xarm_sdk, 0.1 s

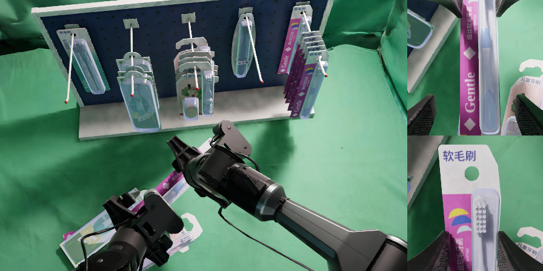R 334 45 153, 40 26 -88, -62 -63 -47, 40. L 243 124 171, 71 -13 -69, -60 -63 -50, 73. Camera -8 4 908, 49 2 -87, 0 -100 -2
right.set_servo_cartesian([333.8, 44.9, 153.4, -151.8, -5.5, -47.3])
right.set_gripper_position(340)
left.set_servo_cartesian([242.7, 123.6, 171.4, -144.5, -31.4, -64.1])
left.set_gripper_position(618)

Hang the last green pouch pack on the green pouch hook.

right.set_servo_cartesian([364.3, 4.6, 157.4, -146.4, -12.1, -40.4])
right.set_gripper_position(243)
left.set_servo_cartesian([245.8, 149.6, 165.5, -156.7, -23.9, -57.9])
left.set_gripper_position(840)
